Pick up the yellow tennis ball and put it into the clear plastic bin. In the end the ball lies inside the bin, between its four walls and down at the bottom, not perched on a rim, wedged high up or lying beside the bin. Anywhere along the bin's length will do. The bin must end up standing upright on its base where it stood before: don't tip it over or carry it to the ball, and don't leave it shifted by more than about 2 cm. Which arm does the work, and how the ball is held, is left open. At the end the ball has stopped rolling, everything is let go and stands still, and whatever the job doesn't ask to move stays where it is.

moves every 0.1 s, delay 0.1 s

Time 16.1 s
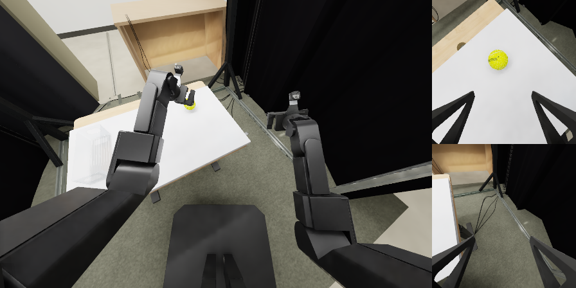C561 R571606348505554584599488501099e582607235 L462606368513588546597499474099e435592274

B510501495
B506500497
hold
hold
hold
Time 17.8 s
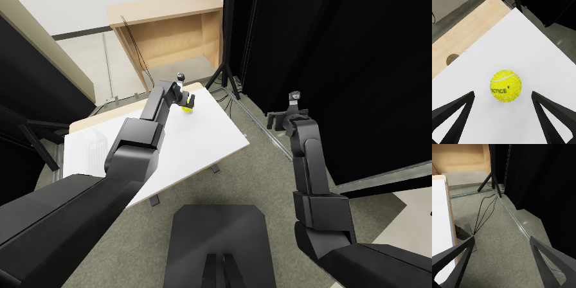C561 R571606348505554584599488501099e582607235 L458624382513587547597499476099e435585283

L506515506
L508513504
L509511502
L508510502
L508509503
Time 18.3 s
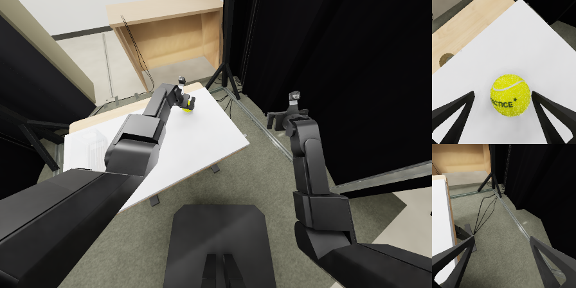C561 R571606348505554584599488501099e582607235 L458630385512588546597499476099e436582286

L508508503
L509508503
L509507502
L508504500
L508502499
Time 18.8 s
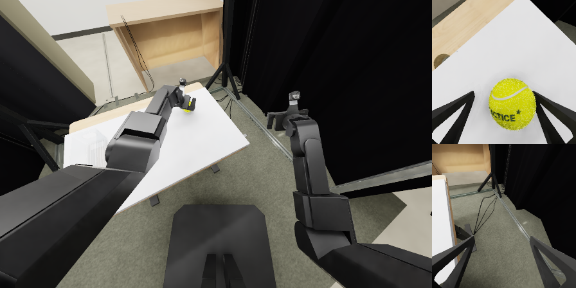C561 R571606348505554584599488501099e582607235 L458633387512588546597499476099e437580288

L508501500
L508501500
L508501500
L506500500
L502500500
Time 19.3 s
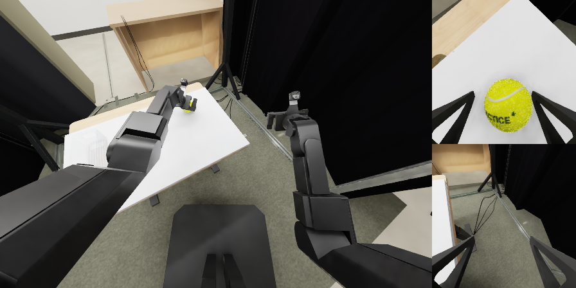C561 R571606348505554584599488501099e582607235 L460633386512588546597499475099e437580288

hold
hold
L500500500500500500460
L500500500500500500460
L500501500500500500460
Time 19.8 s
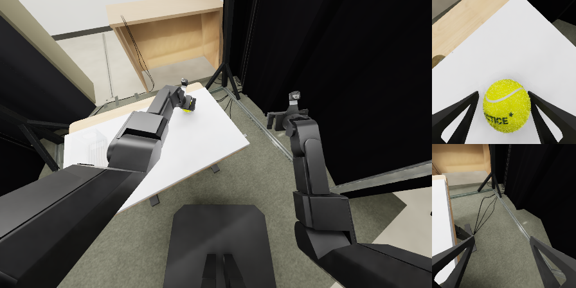C561 R571606348505554584599488501099e582607235 L460633387512588546597499475074e437580288

L500501500500500500460
L500500500500500500460
L500501500500500500460
L500500500500500500460
L500500500500500500460
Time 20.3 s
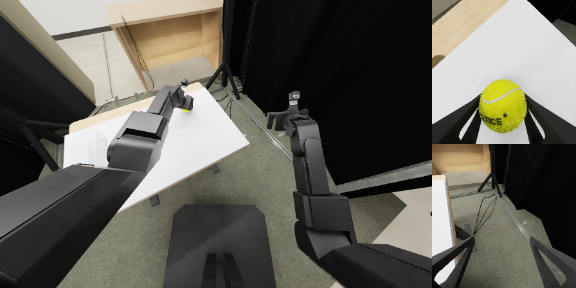C561 R571606348505554584599488501099e582607235 L460633387512588546597499475058e437580288

L500489500
L500477500
L496457498500504501490
L491444496499508502490
L477442491501508502490
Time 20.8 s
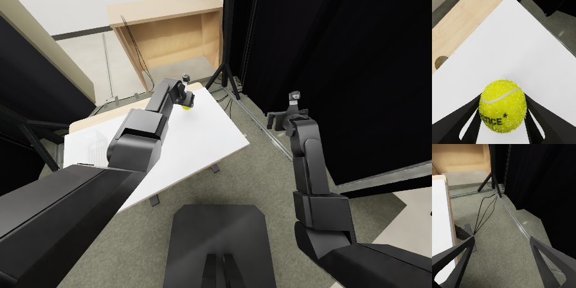C561 R571606348505554584599488501099e582607235 L462624384513591538595500469058e436580288

L462445486501507502490
L459459483502505502490
L463475481501504502490
L468488476499505502490
L476496483
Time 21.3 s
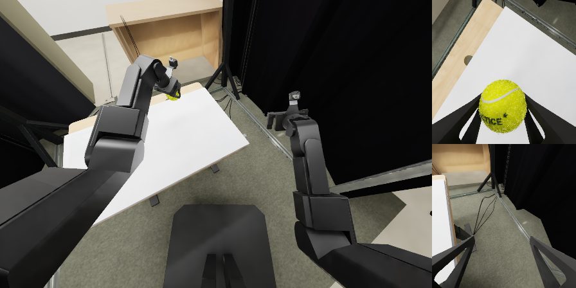C561 R571606348505554584599488501099e582607235 L449605374514594532589503454058e423578284

L474497483500502501490e470497485
L472497478499504501490e464494482
L458501473498505506490
L475502480499503502490
L479501482499503502490
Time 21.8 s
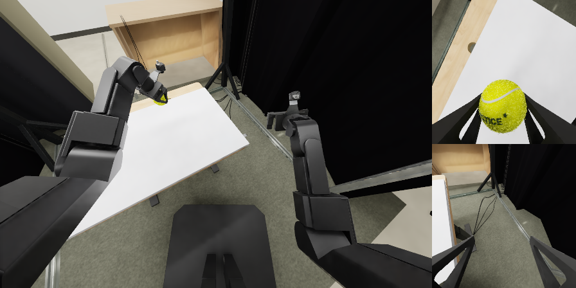C561 R571606348505554584599488501099e582607235 L436604366514595529586503449058e410576277

L476499477498505502490e465486481
L464500473498504503490e456480477
L465502479499503507490
L478502480498504502490
L482503476498507501490e473484482
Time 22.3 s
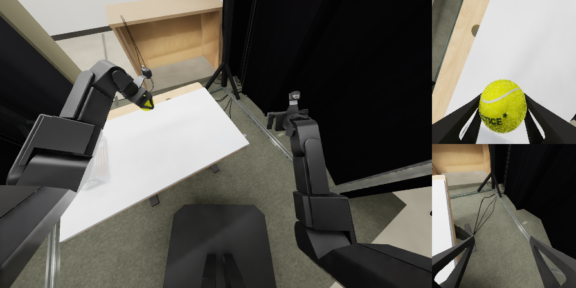C561 R571606348505554584599488501099e582607235 L426604358513596525582504443058e399571270

L471503472498506503490e466477477
L467502478497503506490
L477501480498503503490
L481503476497506501490e477479483
L472504470496506503490e471471478
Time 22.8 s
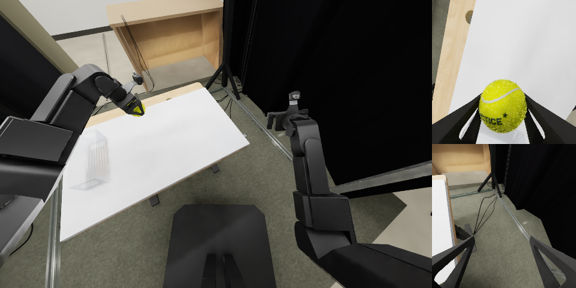C561 R571606348505554584599488501099e582607235 L417604349515597521576502435058e389564264

L469500478497503506490
L478498481499504502490
L481500477498507501490e482476485
L471502471497506503490e479469481
L471500478497503505490
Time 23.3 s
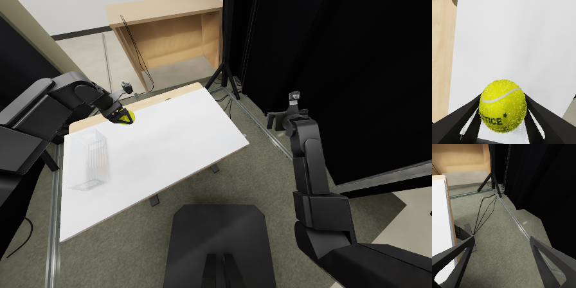C561 R571606348505554584599488501099e582607235 L406606338513598515569502428058e380554257

L478495484498503502490
L479498479498506501490
L469500474497504502490e486474484
L471500479497501503490e488476487
L471501479496502504490
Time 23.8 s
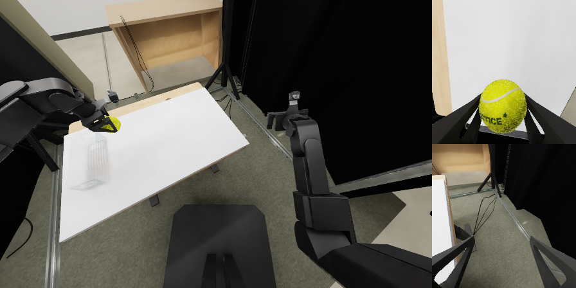C561 R571606348505554584599488501099e582607235 L395606328510599510563502422058e374545251

L474497481498504502490
L467499475497504503490
L470499480498501503490
L472502479497500503490
L474504475496503502490
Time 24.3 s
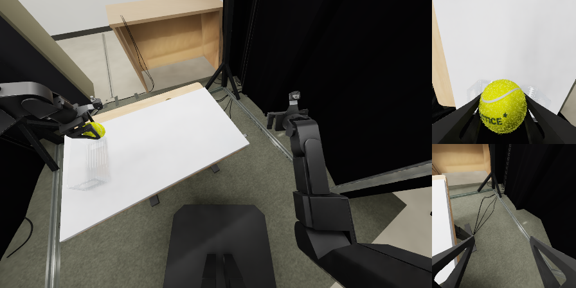C561 R571606348505554584599488501099e582607235 L385605320508599507556501417058e371538246

L468502473496502503490
L470501478497500503490
L478501482
L482500485
L482498486
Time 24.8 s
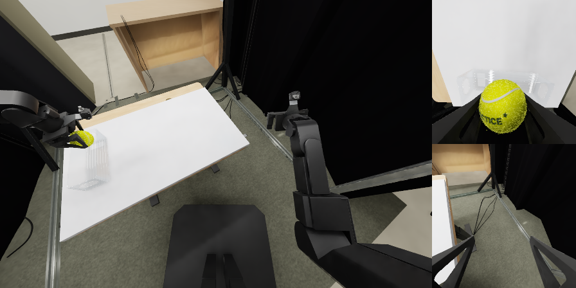C561 R571606348505554584599488501099e582607235 L376607312507600503551499414058e369535242

L483498488
L486498490
L488498490
L487498491
L486498490
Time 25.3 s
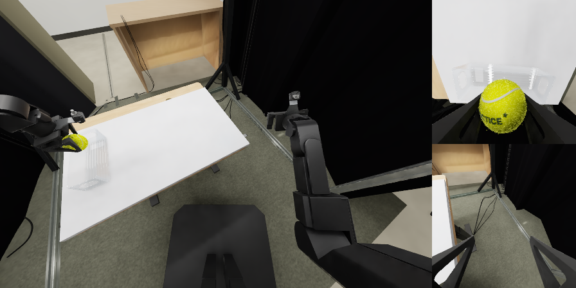C561 R571606348505554584599488501099e582607235 L371607308506600503552499414058e368533239

L487498491
L489497493
L492497495
L494497496
L494497496
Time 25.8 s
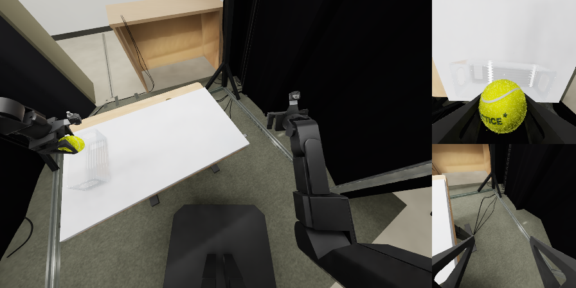C561 R571606348505554584599488501099e582607235 L370607307506600502552499415058e368532238

L494497496
L494497496
L496498497
L498500498
hold
hold
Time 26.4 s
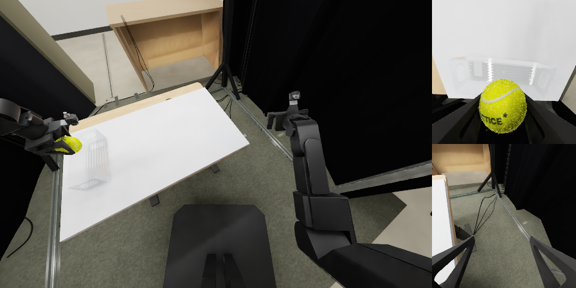C561 R571606348505554584599488501099e582607235 L368606306506600502553499415058e368532237

hold
L498509499
L495519497
L496531496
L500537498500499499490
L507528502
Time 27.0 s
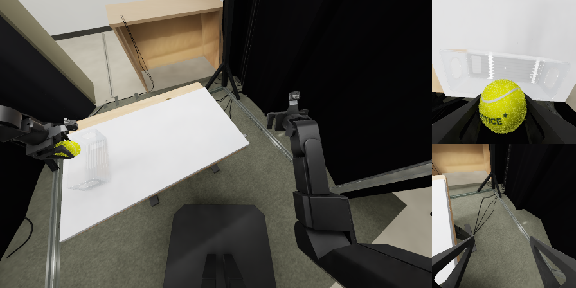C561 R571606348505554584599488501099e582607235 L364615304504600504553501415058e368534237

L507524501
L503521503
L504525501
L506521501
L505517501
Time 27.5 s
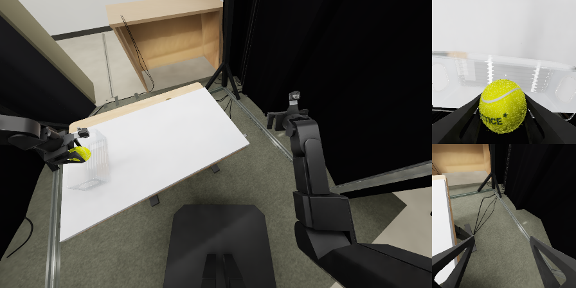C561 R571606348505554584599488501099e582607235 L365623304504600504553501415058e369539239

L503515501
L505516501
L506515501
L506515500
L505515499
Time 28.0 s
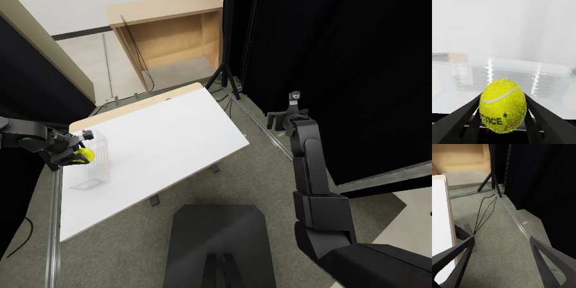C561 R571606348505554584599488501099e582607235 L365627305505600504554501416058e370542241

L505515499
L505512499
L505509499
L505508499
L505508499
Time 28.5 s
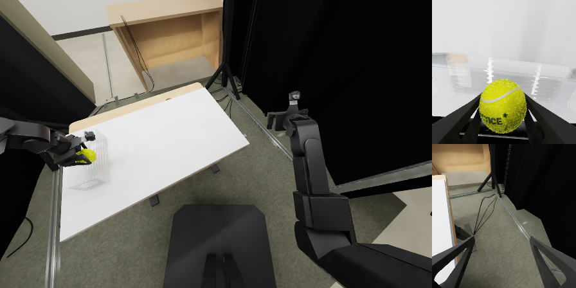C561 R571606348505554584599488501099e582607235 L364629305505600504554501416058e371543241

L505508499
L504506499
L502503500
hold
hold
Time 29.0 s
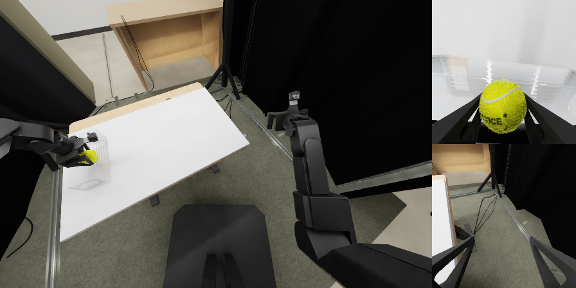C561 R571606348505554584599488501099e582607235 L365631305505600503554500416058e371544242

hold
L501500501500500500528
L501500500500500500528
L501500501500500500524
L501500501500500500506
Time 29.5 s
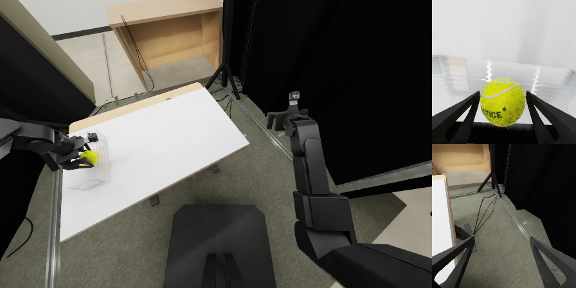C561 R571606348505554584599488501099e582607235 L365631304505600503554500416081e371544242

hold
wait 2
L501488500
L501477500
L498456501
L493438501
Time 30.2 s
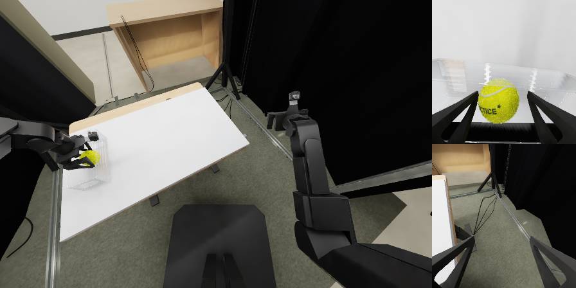C561 R571606348505554584599488501099e582607235 L368627304507600501554497416084e371542241

L490435503503502503500
L495440506504502502500
L499466503503502501500
L497486501
L498496499
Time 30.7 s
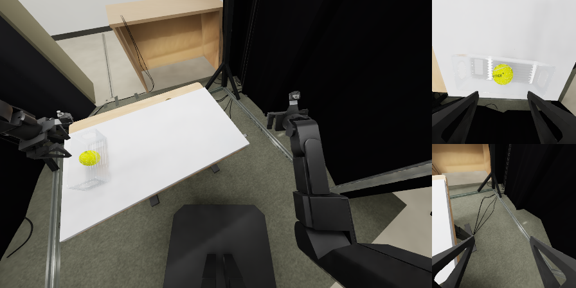C561 R571606348505554584599488501099e582607235 L366605305507600503554499416084e368530236

L498497499
L498497499
L498497499
L499497499
L498497499
L498498499
hold
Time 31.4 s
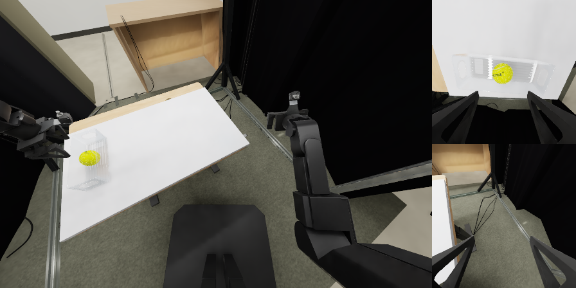C561 R571606348505554584599488501099e582607235 L366604304506600503553500415084e367530236

hold
hold
hold
hold
hold
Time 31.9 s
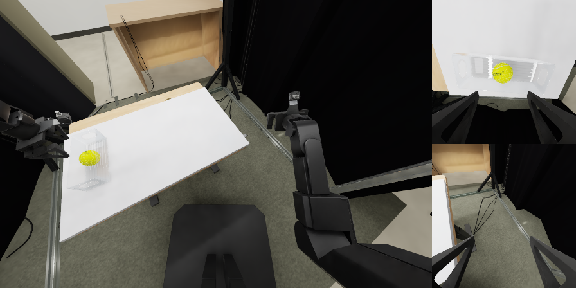C561 R571606348505554584599488501099e582607235 L366604304506600503553500415084e367530236

hold
hold
hold
hold
hold
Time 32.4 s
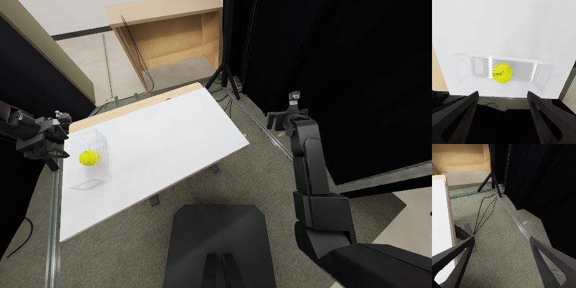C561 R571606348505554584599488501099e582607235 L366604304506600503553500415084e367530236

hold
hold
hold
hold
hold
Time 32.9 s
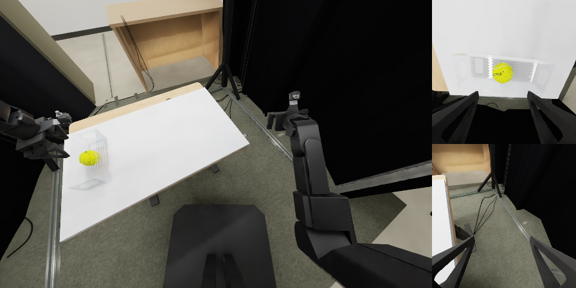C561 R571606348505554584599488501099e582607235 L366604304506600503553500415084e367530236

done
